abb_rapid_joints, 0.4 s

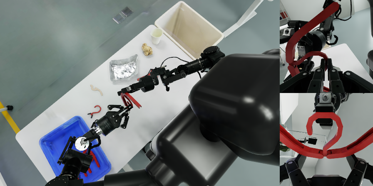R joints 39 -12 14 79 -58 -1 37, 330 95 354, 32 92 24, -30 -15 94, 87. L joints -73 53 25 -95 -56 -51 31, 253 103 330, -4 -97 -23, -95 11 -29, 8. Camera 112 169 1121, 19 -18 -96, -67 -74 0
T_ROB_R: MoveAbsJ [38.6,-12.2,14.4,78.9,-57.6,-0.8,36.7], vmax, fine, tool0;
T_ROB_R: g_MoveTo 86.5;
T_ROB_L: MoveAbsJ [-72.8,52.7,25.1,-94.8,-56.4,-50.7,30.5], vmax, fine, tool0;
T_ROB_L: g_MoveTo 7.7;

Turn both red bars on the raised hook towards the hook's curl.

T_ROB_R: MoveAbsJ [31.9,-12.1,15.8,83.5,-63.7,-2.6,34.3], vmax, fine, tool0;
T_ROB_R: g_MoveTo 87.4;
T_ROB_L: MoveAbsJ [-72.8,52.7,25.1,-94.8,-56.5,-50.7,30.4], vmax, fine, tool0;
T_ROB_L: g_MoveTo 0.0;
